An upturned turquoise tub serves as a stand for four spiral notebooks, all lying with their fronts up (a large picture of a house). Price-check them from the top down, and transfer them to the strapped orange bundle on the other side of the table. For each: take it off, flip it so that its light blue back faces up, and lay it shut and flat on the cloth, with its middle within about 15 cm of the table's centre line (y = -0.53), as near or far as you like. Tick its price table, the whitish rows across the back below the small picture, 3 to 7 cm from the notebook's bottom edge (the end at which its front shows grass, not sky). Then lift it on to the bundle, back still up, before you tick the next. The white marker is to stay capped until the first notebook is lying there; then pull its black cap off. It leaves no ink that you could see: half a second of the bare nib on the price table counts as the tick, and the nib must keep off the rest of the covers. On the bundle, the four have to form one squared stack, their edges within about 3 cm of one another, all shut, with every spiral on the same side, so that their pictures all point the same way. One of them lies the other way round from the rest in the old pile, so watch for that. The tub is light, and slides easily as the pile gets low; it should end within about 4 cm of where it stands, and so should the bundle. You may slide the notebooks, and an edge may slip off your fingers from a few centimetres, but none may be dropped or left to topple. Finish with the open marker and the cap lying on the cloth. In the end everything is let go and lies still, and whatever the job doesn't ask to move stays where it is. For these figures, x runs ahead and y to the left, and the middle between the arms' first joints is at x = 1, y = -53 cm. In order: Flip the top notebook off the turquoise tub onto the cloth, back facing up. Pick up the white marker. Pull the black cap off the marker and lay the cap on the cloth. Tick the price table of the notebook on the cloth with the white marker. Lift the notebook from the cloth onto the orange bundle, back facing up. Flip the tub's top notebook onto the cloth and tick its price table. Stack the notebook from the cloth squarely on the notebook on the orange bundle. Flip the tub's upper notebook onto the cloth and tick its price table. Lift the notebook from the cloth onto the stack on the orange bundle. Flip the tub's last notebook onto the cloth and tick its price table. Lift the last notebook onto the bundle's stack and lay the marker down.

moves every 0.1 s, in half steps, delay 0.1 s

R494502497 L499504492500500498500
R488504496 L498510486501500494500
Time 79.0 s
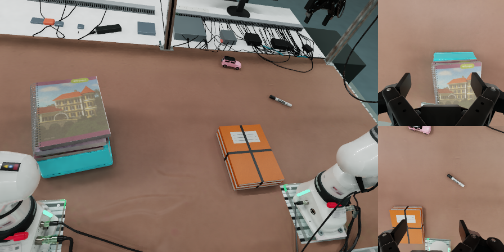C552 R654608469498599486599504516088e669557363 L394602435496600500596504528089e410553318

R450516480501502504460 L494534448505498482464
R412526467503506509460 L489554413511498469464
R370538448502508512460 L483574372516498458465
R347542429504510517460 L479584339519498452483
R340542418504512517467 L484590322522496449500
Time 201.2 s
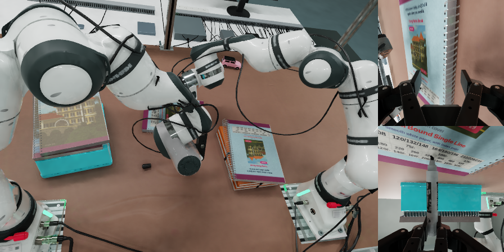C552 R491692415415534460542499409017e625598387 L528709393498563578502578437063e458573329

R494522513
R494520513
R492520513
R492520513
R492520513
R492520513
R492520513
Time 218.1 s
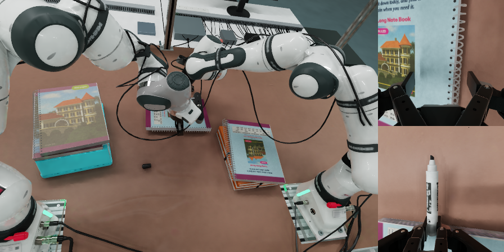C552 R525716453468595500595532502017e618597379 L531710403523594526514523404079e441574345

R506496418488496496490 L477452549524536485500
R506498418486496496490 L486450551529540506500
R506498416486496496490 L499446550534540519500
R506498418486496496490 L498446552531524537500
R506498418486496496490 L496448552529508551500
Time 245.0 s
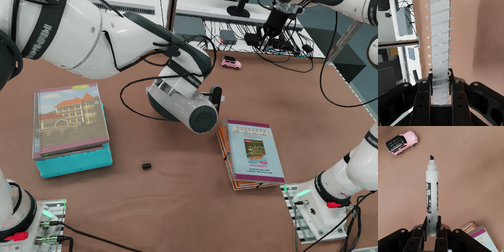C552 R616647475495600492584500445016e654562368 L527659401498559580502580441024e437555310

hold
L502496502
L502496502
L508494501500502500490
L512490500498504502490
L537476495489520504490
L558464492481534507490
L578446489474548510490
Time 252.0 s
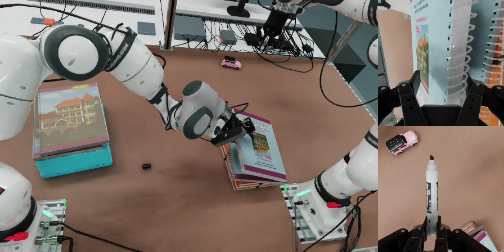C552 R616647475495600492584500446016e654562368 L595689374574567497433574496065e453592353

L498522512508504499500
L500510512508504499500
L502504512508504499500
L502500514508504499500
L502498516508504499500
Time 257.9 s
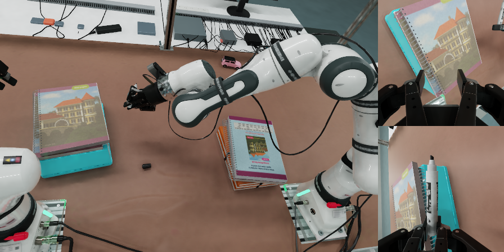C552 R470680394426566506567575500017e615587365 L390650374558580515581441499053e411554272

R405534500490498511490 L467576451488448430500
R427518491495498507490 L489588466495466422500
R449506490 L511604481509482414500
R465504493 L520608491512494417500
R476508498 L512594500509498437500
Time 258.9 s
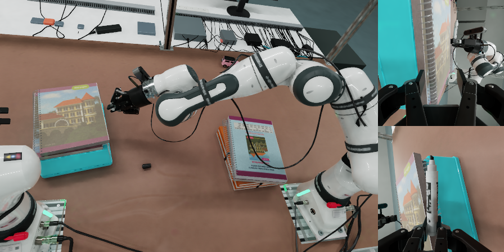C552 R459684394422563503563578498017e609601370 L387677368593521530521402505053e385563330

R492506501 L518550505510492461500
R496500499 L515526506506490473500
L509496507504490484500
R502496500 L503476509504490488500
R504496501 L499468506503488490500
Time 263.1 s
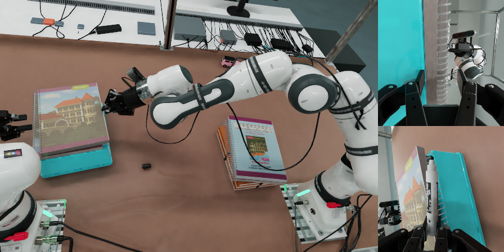C552 R455684391423564503564577498017e606603366 L397686372594500533500400501053e377579347

R452512495 L510488503
R451512493 L510488503
R451512491 L510490503
R449512490 L508490503
R445512486 L506492503
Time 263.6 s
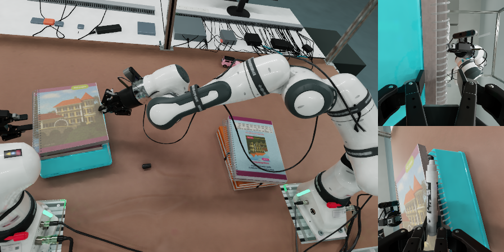C552 R452684391424565503565576498017e604605364 L398686372594501533500400501053e378578346

R442512483 L502494502
R440512481 L498496502
R438512479
R437514476499498506490
R437514474499498506490
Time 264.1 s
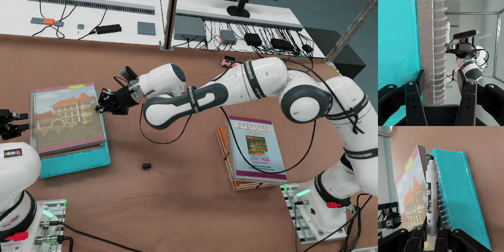C552 R448684391424565503565576498017e602608362 L398685372594502535502400500053e378576344

R437514472499498506490 L504498501
R440516471499498506490 L504498501
R440516471499498506490 L504496501
R440516469499498506490 L506496501
R442518467499498506490 L506496501
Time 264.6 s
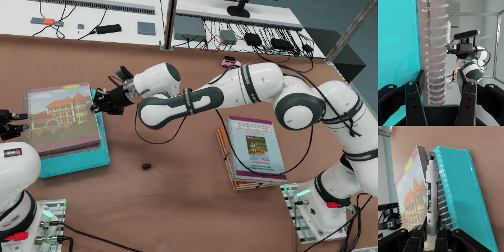C552 R444684391424565503565576497017e599613359 L397685372594502535502400501053e378576344

R446518468501498506490 L506496501
R452518469501498506490 L506496501
R458518469501498506490 L506496501
R464518470 L506496501
R468518471 L508496501
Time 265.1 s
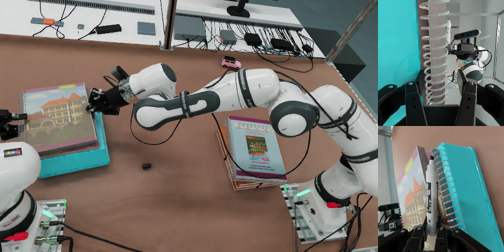C552 R441684390424564503564577497017e598617358 L397685372594502535502400501053e378576344

R470518471 L508496501
R470518471 L508496501
R470518471 L508496501
R470518471 L508496501
R470518471 L508496501
R470518471 L508496501
R476518474 L506496501
R480518475 L506498501
R498518484 L504500503501502496460
R520518491 L502502502501500496460
R552512504500498500490 L499502504501500496460
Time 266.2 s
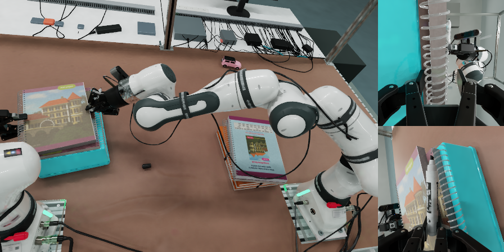C552 R441684390423563504563577496017e599615359 L397686372593503535503400501034e378576344

R581504516501498496490 L499498506501500494467
R615476531500498486490 L495500505501498494481
R643456542499500478490 L493500505501498494481
R661438544498502471490 L491500505501498494481
R674434542497504467490 L491500505501498494490
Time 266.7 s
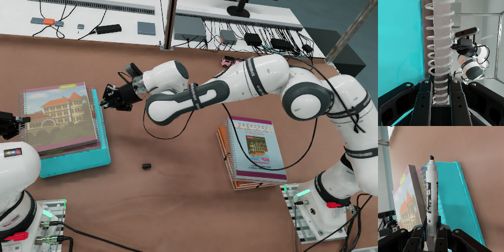C552 R455683399426567507566575494017e605603363 L397686372594503535502400501020e377576344

R680438541495504465490 L491492505501498494490
R680440543493508465490 L491486505501498494490
R677450545491510468490 L493462505501498494490
R671456546490510472490 L493440505
R665464547487510478490 L506406511497498504490
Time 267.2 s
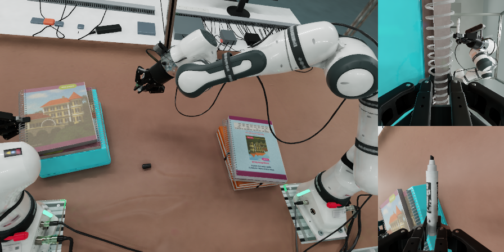C552 R489670414443582509581558488017e624576362 L397686372594503535502400502020e380573341

R658468550487512480490 L522376513496498514490
R654470551487510482490 L544354517492498529490
R601476527490506488490 L549366511494500527490
R597474527489504490490 L572346509493500535490
R601472531490504488490 L586332507492502543490
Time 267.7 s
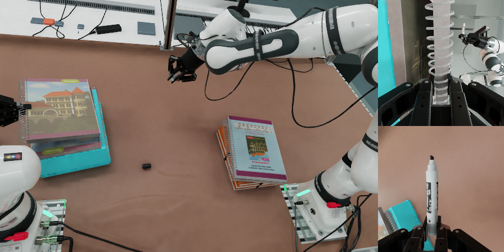C552 R518666427455589509586546476017e638564360 L402671378591520535517402510020e392559319

R619468544488504486490 L594320510488502551490e630472119
R633462556488506486490 L610320524489508557490e620508156
R639458561490506486490 L624322535495512560490e605532214
R637456561490504486490 L639352547502524555490
R635458560490504486490 L642390553505534545490
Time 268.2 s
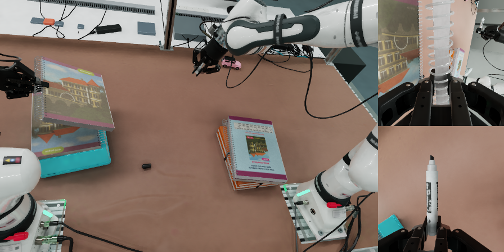C552 R543662439465594506587534465017e646560358 L419650383583549526546413519020e409552279

R632460562490504484490 L638428563502542539490
R632462566492502483490 L634446579500548538490
R629462570492502483490 L633444599498550538490
R625460573492502483490 L633436613499552536490
R622456579492502483490 L636438621499552536490
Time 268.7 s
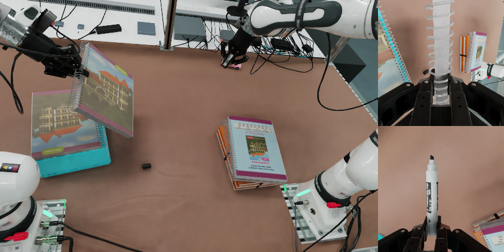C552 R578657453478598500586519453017e655557357 L452639390568573505573432502020e414554273

R621456585492500483490 L637444626499552536490
R621456587492500485490 L636464617507556537490
R620458591492500485490 L636482607512560538490
R610464591492500485490 L634500595520566539490
R599470594492498485490 L634512589526568540490
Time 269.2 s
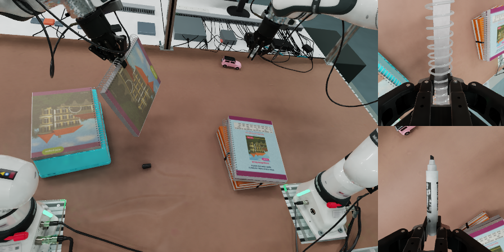C552 R608650465489599495582506444017e659557360 L477637401544589489584455471020e417551295

R557482577494494487490 L635516585531570539490
R523490564497492491490 L639516585533570539490
R491498547499488494490 L641516586533570539490
R475500535501486496490 L642518590533570539490
R472498528500486498490 L636520589535566538490
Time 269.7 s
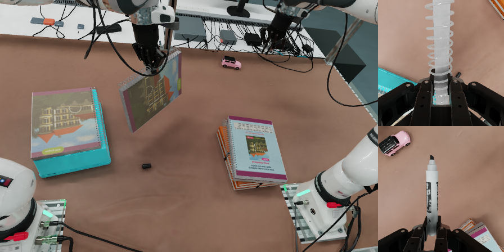C552 R620648472494599492580500440017e660559365 L501644406511599495570489429020e425553313

R472494526502486498490 L631524586535560536490
R472494524502486498490 L602530574544552531490
R472494524502486498490 L577532564553546526490
R472494524502488498490 L553530552562542521490
R476490523504492501490 L535528538566542520490
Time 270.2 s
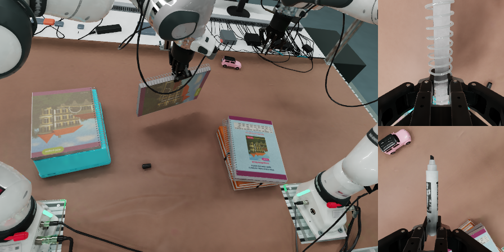C552 R619649473495599491583499444017e659560367 L520653412493597522542523412020e434558323

R483486520 L526526526568542520490
R494484513 L519524519570542521490
R499486506 L518516515572540521490
R504490501 L518510515572540519490
R505496497 L518508517562536517490
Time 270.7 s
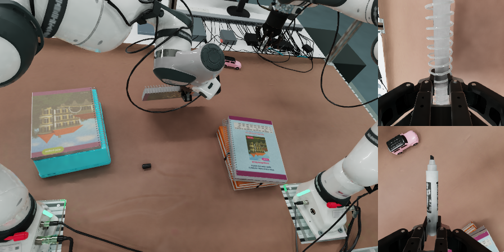C552 R616648476495600493584500446017e657562369 L525665411492578562516562423020e437558320

R505500495 L519510521553532514490
R505500495 L518514529535522509490
R505500495 L516524539523514507490
R505500495 L516528545515508506490
R505500495 L517528549514506504490
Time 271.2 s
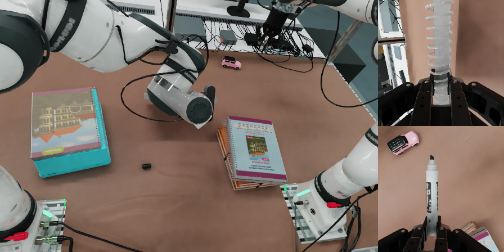C552 R616648476495600493584500446017e657562369 L525674408496566575505575434020e440559320

R503500494 L521516548514506504490
R503500494 L523500546514506504490
R501500492 L528484545514508502490
R501500492 L530472545514508502490
R501498494 L529468547514508502490
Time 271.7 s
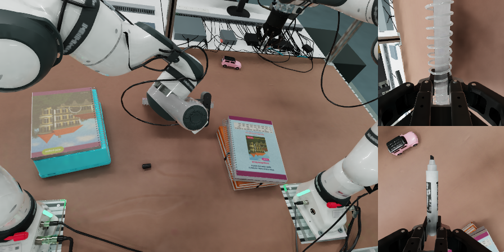C552 R617648476495600492584500445017e657562369 L524680408496567575505575434020e442561323

R499498496 L529468547514506502490
L527468547514506502490
L526472540512506502490
L522482530510504501490
R497502504 L514494516506502503490
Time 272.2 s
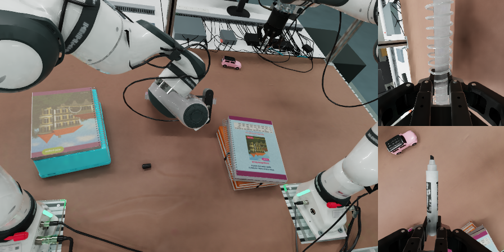C552 R617647475495600492584500445017e658561368 L527676412498563578503578437020e443561323

R495502503 L505502507
R495502503 L498506500
R495502503 L496502499
R495502503 L494498499
R496500501 L496494499
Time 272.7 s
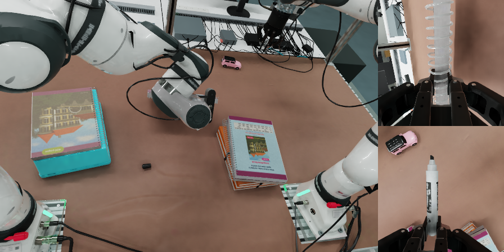C552 R617647475495600493584500445017e658561368 L528677414498562579502579438020e444563325

R498500502 L496494499
L496494499
L496494499
L496494499
L496494499
L496494499
L496494499
L496494499
L496494499
L496496499
L496498497
L496502497
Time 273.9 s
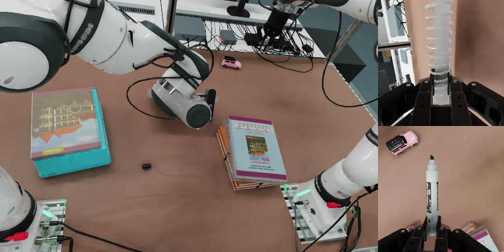C552 R617647475495600493584500445017e658561368 L528675414498561579502579439020e444562324

L496504497
L494504497
L494506497
L494508497
L493520495
L493530495
